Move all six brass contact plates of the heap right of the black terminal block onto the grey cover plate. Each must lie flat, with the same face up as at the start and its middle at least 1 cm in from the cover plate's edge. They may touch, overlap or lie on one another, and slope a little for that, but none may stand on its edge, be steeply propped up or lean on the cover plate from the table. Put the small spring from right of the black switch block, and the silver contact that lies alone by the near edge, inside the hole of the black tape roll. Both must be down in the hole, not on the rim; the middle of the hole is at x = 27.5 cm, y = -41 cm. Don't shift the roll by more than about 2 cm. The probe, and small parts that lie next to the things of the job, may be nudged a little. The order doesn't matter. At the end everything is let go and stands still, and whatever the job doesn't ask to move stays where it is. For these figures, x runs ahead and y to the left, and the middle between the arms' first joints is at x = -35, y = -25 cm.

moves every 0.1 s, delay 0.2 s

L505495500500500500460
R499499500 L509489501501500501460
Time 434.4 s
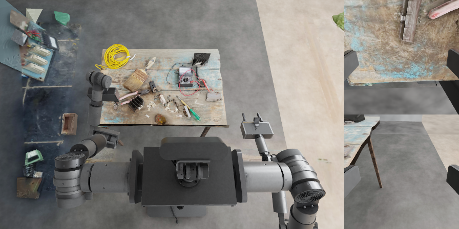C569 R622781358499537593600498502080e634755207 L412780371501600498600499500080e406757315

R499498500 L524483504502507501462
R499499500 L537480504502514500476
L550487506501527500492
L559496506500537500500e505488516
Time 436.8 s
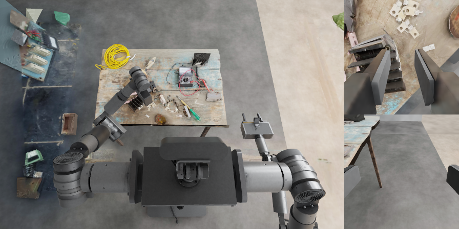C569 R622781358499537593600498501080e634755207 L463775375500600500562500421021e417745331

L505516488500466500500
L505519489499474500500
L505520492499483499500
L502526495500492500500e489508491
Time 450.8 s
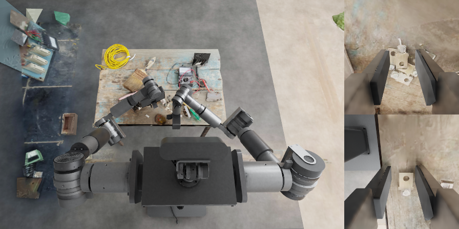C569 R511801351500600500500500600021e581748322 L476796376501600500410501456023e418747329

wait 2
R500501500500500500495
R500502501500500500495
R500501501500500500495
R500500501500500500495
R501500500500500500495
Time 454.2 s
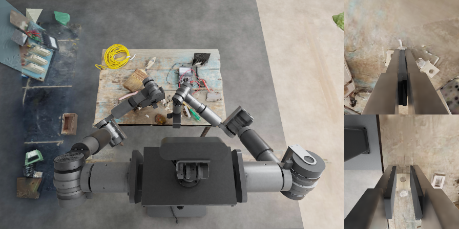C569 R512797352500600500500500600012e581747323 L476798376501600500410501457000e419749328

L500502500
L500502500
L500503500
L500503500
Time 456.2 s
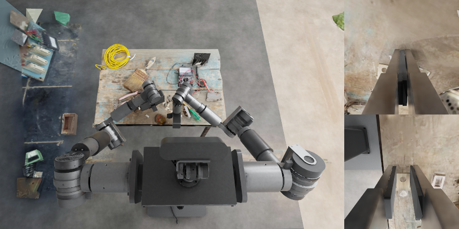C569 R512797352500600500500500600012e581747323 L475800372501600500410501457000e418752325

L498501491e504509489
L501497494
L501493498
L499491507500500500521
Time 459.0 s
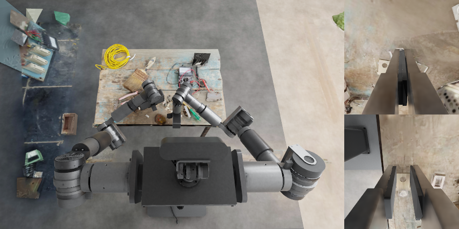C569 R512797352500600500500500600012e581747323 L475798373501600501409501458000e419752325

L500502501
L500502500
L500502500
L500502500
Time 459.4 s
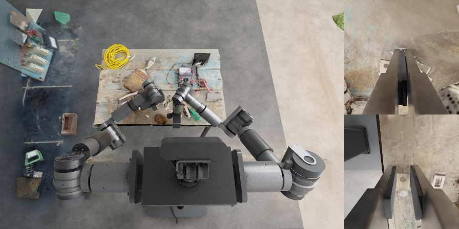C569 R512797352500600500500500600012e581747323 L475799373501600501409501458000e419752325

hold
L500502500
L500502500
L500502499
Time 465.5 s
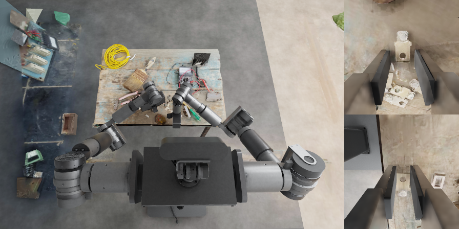C569 R512797352500600500500500600012e581747323 L476800371500600500409500458020e420753323

L500501500500500500495
L500501500500500500495
L500500499500500500495
L500500500500500500495
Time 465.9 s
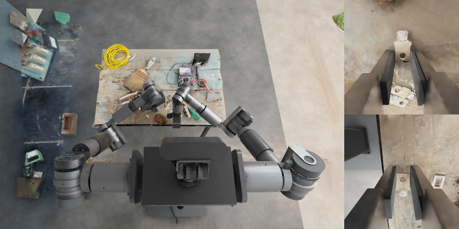C569 R512797352500600500500500600012e581747323 L476800371500600501409501458013e420753323

hold
hold
L500496500500500500508
L500492500
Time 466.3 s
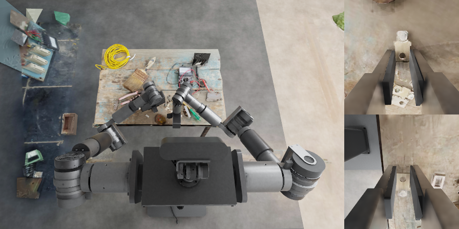C569 R512797352500600500500500600012e581747323 L476800371500600501409501458012e420753323

L501491500
L501491500
L501495500
hold
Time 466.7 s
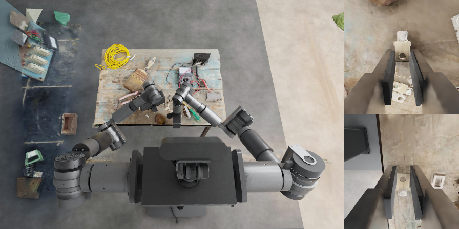C569 R512797352500600500500500600012e581747323 L476798371500600500409500459012e420753324

hold
hold
R502493501
R503486502500501500500
R513475509501505500500 L502492499500499500500
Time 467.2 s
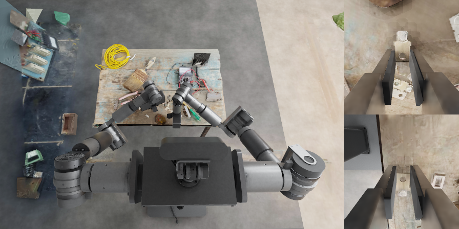C569 R512797352500600500500500600012e581747324 L476798371500600500409500459012e420752324

R522466514501507500500 L505485497500497500500
R538476524500511500500 L522480490500486499500
R552488530500515500500 L537477482500475499500
R559494532501517500500 L552486474500467499500
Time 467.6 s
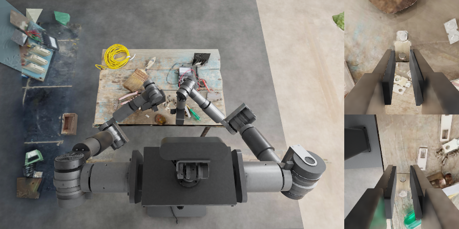C569 R519786355500600500508500600012e585744327 L478793370499600500412500452012e424752324

R560496532501517500500 L560496470500460499500e552502482
R560496531500516500500 L559502468499462498500e545500482
R560496531500516500500 L553504472500465499500
R560496531500517500500e531502501 L536517480499479499500
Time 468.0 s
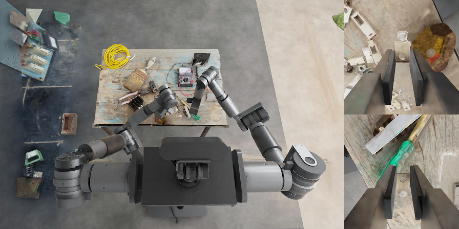C569 R542783369500600501531499595012e600745332 L498788360500600500452500412012e443753319

R560496530500517500500e529500501 L520529488499494499500
R553497526499515500500 L506526494e490504501
R550496525500514500500 L500518496e487501507
R534496518500510500500 L496508502501501501514
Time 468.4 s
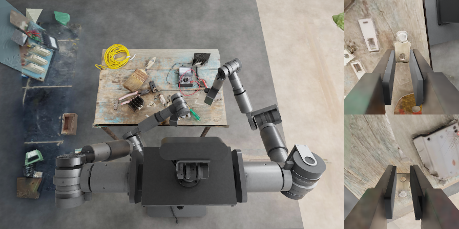C569 R567781382500600500553500585012e613745333 L512796353502600500478500403012e452754313

R522498510500506500500 L498502501500500501509
R510499505
R503500501
hold
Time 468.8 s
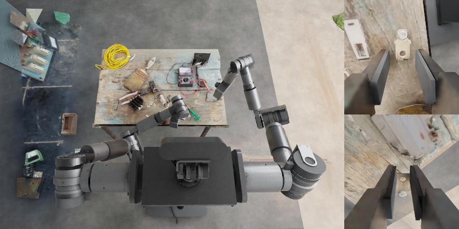C569 R579780388500600500563500577012e621744334 L512800353501600500477500403022e449755314

hold
R499504506500498500500
R497508512500496500500
R495517524499492500500
R492525535499488499500
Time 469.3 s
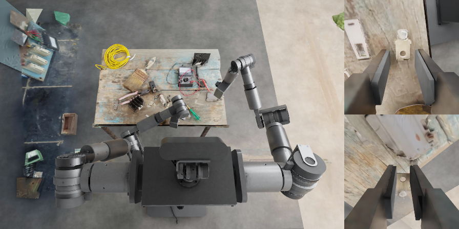C569 R580781390500600500562500578012e621743335 L512800353501600500477500403022e449754314

R494529526500491499500
R495530516500494500500e485502499
R498525506499497500500e487506495
R497517499
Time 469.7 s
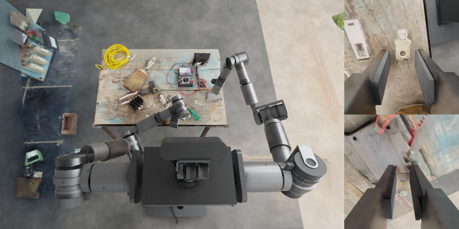C569 R577792402500600501550499587012e617740338 L512800353501600500477500403022e449754314

R499508499500500500514
R500502499500500500507
hold
hold
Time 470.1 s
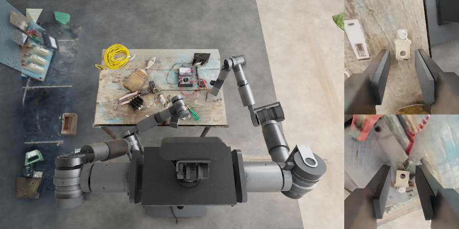C569 R577798403500600500549500587021e614741336 L512800353501600500477500403022e449754314

hold
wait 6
R500501500500504500500
R501502499499508500500
R501502499499508500500
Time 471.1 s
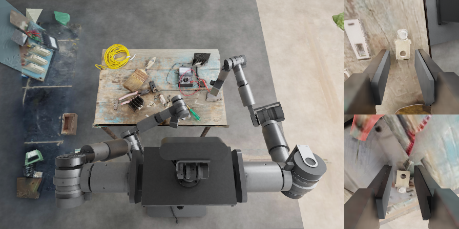C569 R577798403500600500550500587019e614742336 L512800353501600500477500403022e449754314

R500501500500504500500
R500502500
R500502500
R501502500e493504496
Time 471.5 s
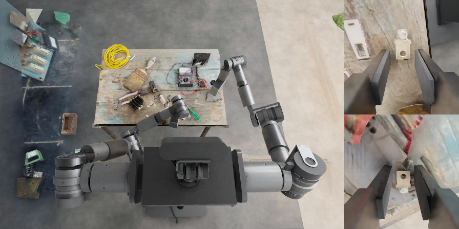C569 R577799402500600499557500582019e614742336 L512800353501600500477500403022e449754314

R500502500e492504496
R497502498
R499502499
R500500500
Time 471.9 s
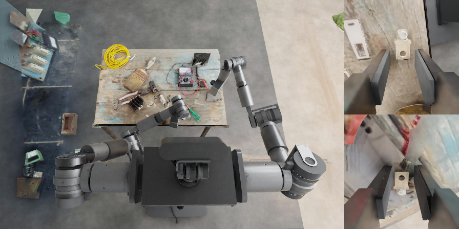C569 R577799403500600500557500582019e612743335 L512800353501600500477500403022e449754314

R500500500
hold
R500499500
R500498500
R501499500
R500501500
hold
R500501500500500500495
R500500500500500500495
R500500500500500500495
R500500500500500500495
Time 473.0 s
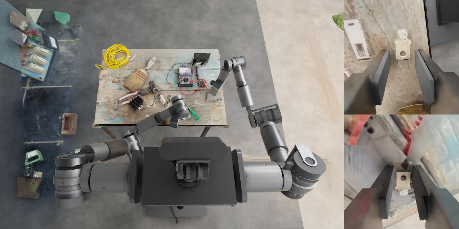C569 R577799403500600500557500582016e612743335 L512800353501600500477500403022e449754314

R501500500500500500495
hold
hold
hold
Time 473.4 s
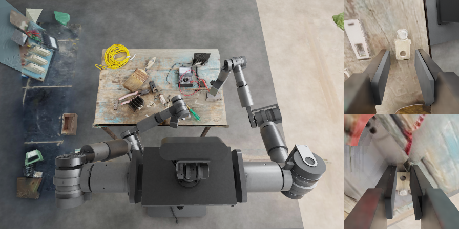C569 R577799403500600500557500582011e612743335 L512800353501600500477500403022e449754314

hold
R500496500500500500508
R500492500
R500491500
R500491501
R500495501e494500499
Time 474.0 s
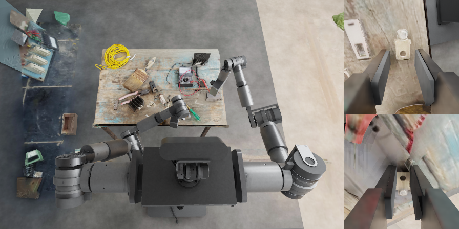C569 R577798402500600499557500582012e612743335 L512800353501600500477500403022e449754314

Re495502498
R497500499
hold
hold
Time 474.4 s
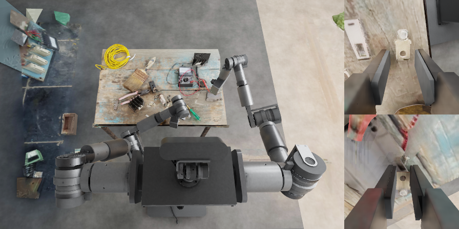C569 R577796403500600500557500582012e611743335 L512800353501600500477500403022e449754314

hold
R502501497500503500500
R504501495500506500500
R504504495500505500500
R504506496500503500500
R502504498500502500514
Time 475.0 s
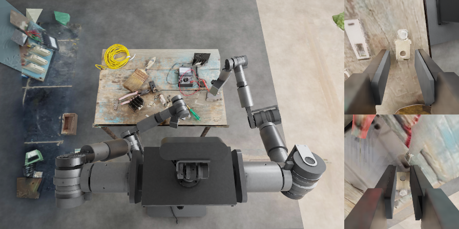C569 R577796401500600500561500579012e611744334 L512800353501600500477500403022e449754314

R501502499500501500507
hold
hold
hold
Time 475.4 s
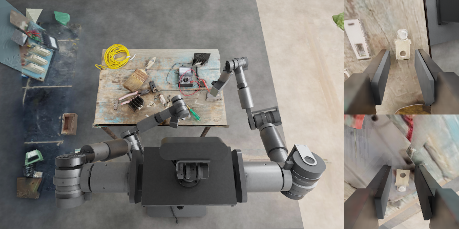C569 R578798400500600499563500578020e611745333 L512800353501600500477500403022e449754314

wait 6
L499493501500499500500
L498486502500498500500
R498493499 L495473504501493499500
R497486498 L492463507501488499500
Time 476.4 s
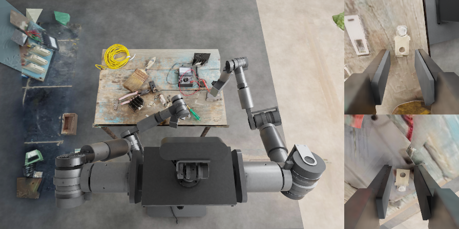C569 R578798400500600499563500578019e611745333 L511798353500600500479500402022e450754315

R486478491500497500500 L488473511500479499500e496490514
R476471485501494500500 L485485514500470499500e490494513
R462482476501492500500 L477494517501465501500
R452494468500490500500e469511486 L478498516500461500500
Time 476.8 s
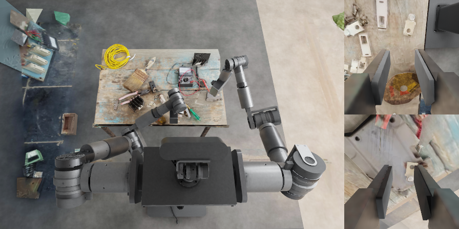C569 R575791397501600499561500579019e609745333 L507787356501600499506499400022e450751318

R446499464500489501500e465512483 L479501514499460499500e491502502
R444500463500489501500 L479501514499460499500e487501505
R446501462500489500500 L475500518500461501500
R446500463500489501500 L477500516500460500500
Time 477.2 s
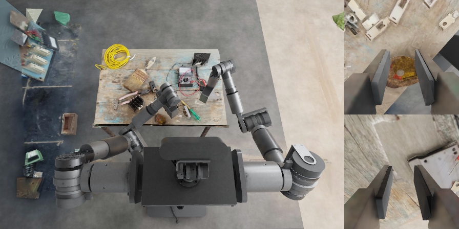C569 R556787384500600500550500587019e598747329 L497786363501600499563499422022e448752318

R446500463500489501500 L479500515500460499500e493501502
R446500462500490500500 L479501515499460499500e489499506
R446500462500489500500 L477501517500463501500
R447500463500489500500e472494491 L480501514500466500500
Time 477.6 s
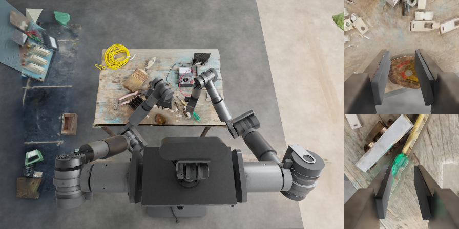C569 R534787369500600500536500593019e586749323 L487786369501600500597499475022e446753317

R458511470500492500500e482498493 L486515510500477499500e485504501
R471521480500494500500 L490529507500486500500e475507502
R485521488499497500500 L488526505500493502500
R494517494 L493519501
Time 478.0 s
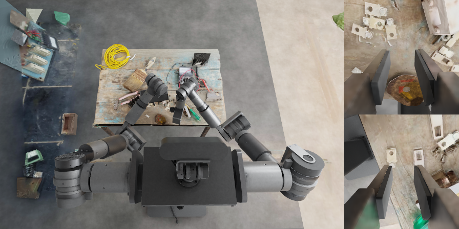C569 R514791355500600501523499597019e576748318 L480790376502600501598498519022e442754318

R499509498 L497510500e487501503
R500503498e504499504 L499503499e490499505
Re504498505 L497500501
R501500502
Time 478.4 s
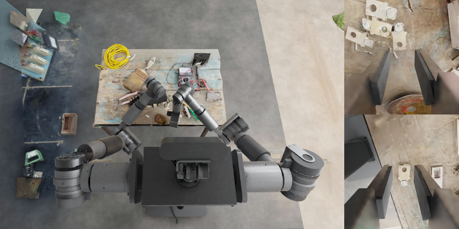C569 R511796352500600499522501598019e574750315 L478797376501600500597499522022e437755318

hold
hold
hold
hold
